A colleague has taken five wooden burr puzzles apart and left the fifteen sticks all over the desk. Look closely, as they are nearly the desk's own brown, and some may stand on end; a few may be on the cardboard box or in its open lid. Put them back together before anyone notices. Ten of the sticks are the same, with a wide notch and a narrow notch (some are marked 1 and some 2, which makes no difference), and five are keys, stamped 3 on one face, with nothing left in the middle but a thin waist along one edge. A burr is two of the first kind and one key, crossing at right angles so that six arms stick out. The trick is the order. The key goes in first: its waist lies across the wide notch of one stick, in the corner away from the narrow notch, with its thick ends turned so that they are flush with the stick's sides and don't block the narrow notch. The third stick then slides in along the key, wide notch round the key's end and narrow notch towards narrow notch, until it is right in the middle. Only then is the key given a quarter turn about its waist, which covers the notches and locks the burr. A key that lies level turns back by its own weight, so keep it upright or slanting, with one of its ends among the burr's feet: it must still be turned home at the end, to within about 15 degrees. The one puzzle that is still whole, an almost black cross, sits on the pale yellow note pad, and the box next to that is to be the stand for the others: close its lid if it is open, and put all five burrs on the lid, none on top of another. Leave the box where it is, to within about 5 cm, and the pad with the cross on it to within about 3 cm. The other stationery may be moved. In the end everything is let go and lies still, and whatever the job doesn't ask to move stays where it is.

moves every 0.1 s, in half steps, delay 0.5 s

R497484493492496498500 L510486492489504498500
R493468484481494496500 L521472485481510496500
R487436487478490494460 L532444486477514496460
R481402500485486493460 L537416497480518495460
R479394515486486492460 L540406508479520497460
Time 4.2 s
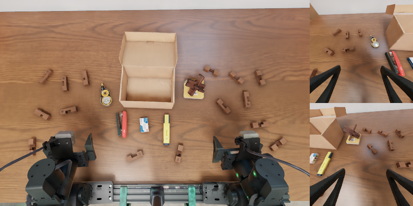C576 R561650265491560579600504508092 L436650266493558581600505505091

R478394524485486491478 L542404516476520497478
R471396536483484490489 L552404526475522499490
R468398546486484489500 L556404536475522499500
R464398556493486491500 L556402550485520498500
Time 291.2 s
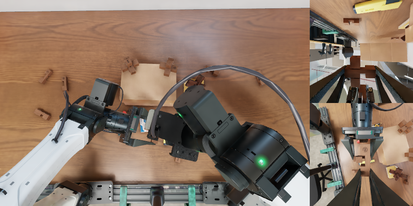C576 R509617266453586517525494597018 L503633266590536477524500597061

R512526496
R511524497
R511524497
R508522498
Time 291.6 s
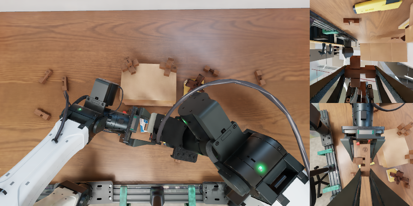C576 R508620266448583520525492597018 L503633266590536477524500597061

R507518497
R504510500
R503506499
hold
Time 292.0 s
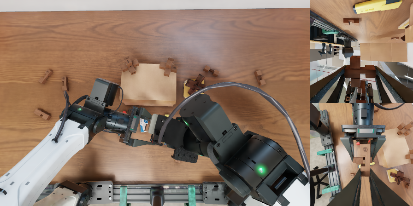C576 R509621265448583520525493596018 L503633266590536477524500597061

hold
hold
R499508502498500499490
R499512502497500498490
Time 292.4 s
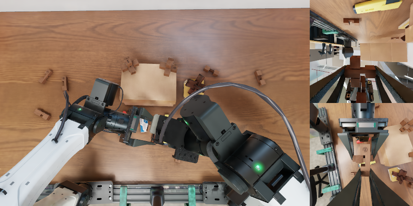C576 R510623265450584519526494596018 L503633266590536477524500597061

R496518502493500496490
R496520502492500493490
R497526505491500492490
R497524505492500493490
R497522505492500493490
R498518503494500494490
R498512496
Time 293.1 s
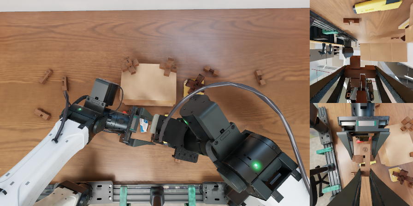C576 R510625265451585517526496597018 L503633266590536477524500597061

R496508491
R497506486
R497506489
R497502493
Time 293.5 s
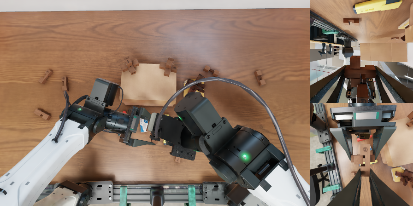C576 R509628266453587514526498597018 L503633266590536477524500597061

R498500496
R498498496
R498498496
hold
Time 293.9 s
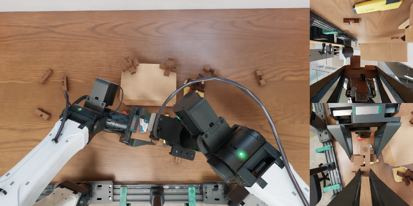C576 R509629265454588513526499597018 L503633266590536477524500597061

hold
hold
hold
hold
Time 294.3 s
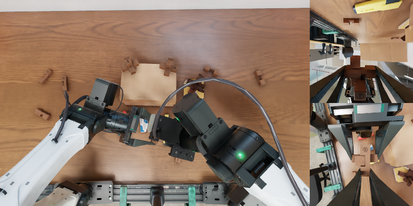C576 R509629264454588513526500597018 L503633266590536477524500597061

hold
hold
R500502500
hold
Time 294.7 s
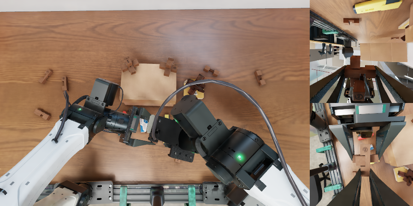C576 R509629264454588513526499596018 L503633266590536477524500597061

R500504500498498499490
R500506500
R499508502
R499510502497498498490
R499512502
R499514502
R499512502
R500514500495498497490
R500514500495498497490
R500512500495498497490
R500510500
R500506500
R498504499
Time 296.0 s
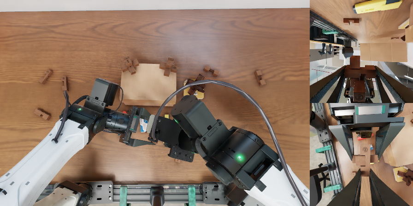C576 R509629264454588514526499596018 L503633266590536477524500597061

hold
hold
hold
R503498499
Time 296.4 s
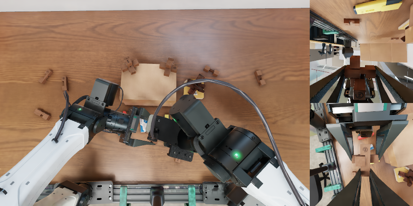C576 R509631264455589512526500597018 L503633266590537477524501597061

R505498499
R504504500498502499490
R503510499495502497490
R503516499494502494490
R504520500492502493490
R504518500494502494490
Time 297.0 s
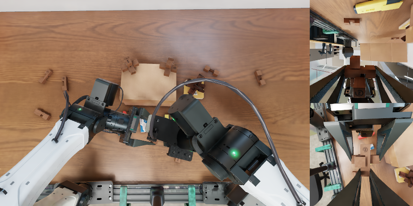C576 R509631264455589512525500597018 L503633266590536477524501597061

R503518502494502494490
R504512500496502495490
R504508500
R504504500
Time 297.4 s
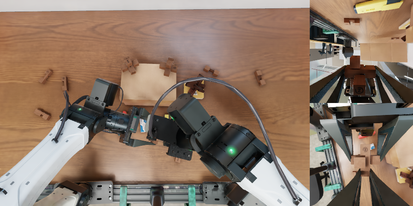C576 R508633264457590510525502597018 L503633266590536477524501597061

R504504500
R504504500
R504504500
R503504502
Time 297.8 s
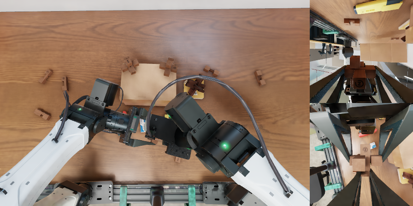C576 R508634264458590508525503597018 L503633266590537477524501597061

R503504502
R503504502
R503502502
hold
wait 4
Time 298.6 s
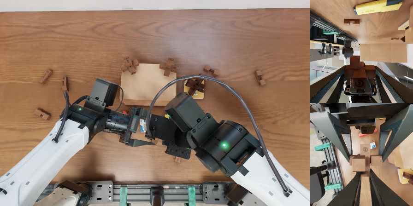C576 R508634264458591507525503597018 L503634266590537477524501597061

R502502501500502500536
R502502501500502500536
R500500500500500500526
R498496499
R498496499 L499504502
R498496499 L499504502
R498496499 L499504502
R504484498 L499504502
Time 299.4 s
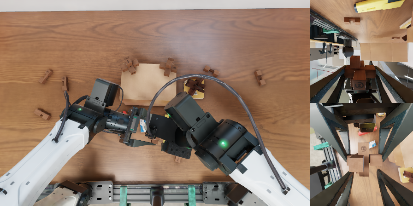C576 R509635264460591507526504597052 L503633265591535476525501597061

R509472496 L499504502
R515452498 L499504502
R512430503508498507500 L499504502
R506414506508500507500
R502414501506500501500
R474406520515500507500
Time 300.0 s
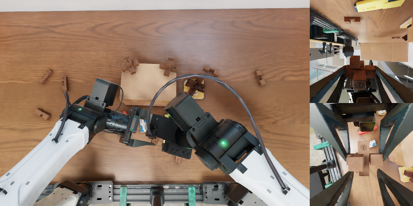C576 R511636263462593505527506596052 L503633265591535476525501597061

R447398541526502511500
R449434530521500508478
R464476506509498501478
R477502496504496498489
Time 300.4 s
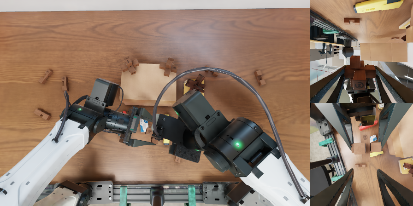C576 R515628261465594503528508596052 L503633266590536477525501597061

R480502495
R480502495503496499500
R481506493
R482512491501496498500
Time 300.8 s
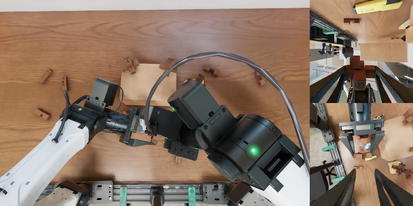C576 R510618265462592511528501596031 L503633266590536477525501597061

R482514491501494498500
R487512494
R489508498
R491506499
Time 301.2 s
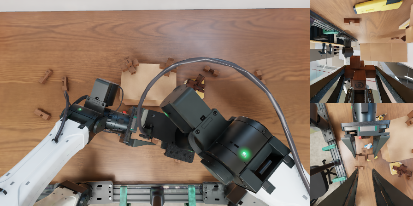C576 R508619264463592510527500596031 L503633266590536477524501597061

R491504499
R491504499
R494504499
R496502500
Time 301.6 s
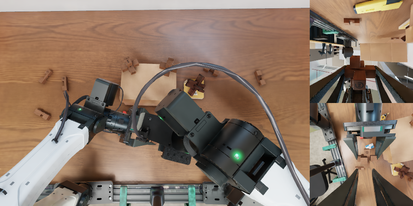C576 R507620263464593509525500597031 L503633266590536477524501597061

hold
hold
hold
hold
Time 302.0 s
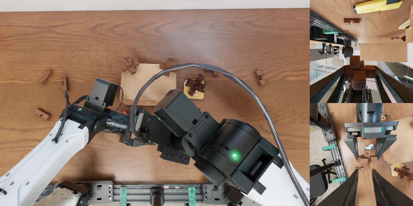C576 R506620263463593510524500597031 L503633266590536477524501597061

R492512502
R486522503
R490526501
R494526499
R493522500
R493520500497502498500
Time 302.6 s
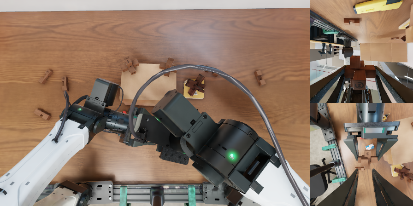C576 R505621263463592510524499597031 L503633266590536477524501597061

R495520501
R497514501
R498514499
R496514500
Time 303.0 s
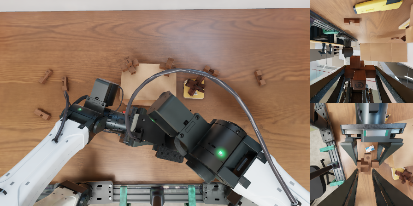C576 R503625263463592510523499597031 L503633266590536477524501597061

R496516500
R498512499
R501506498
hold
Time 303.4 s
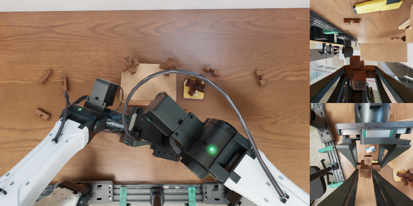C576 R502627264463593509524500597031 L503633266590536477524501597061

hold
hold
hold
hold
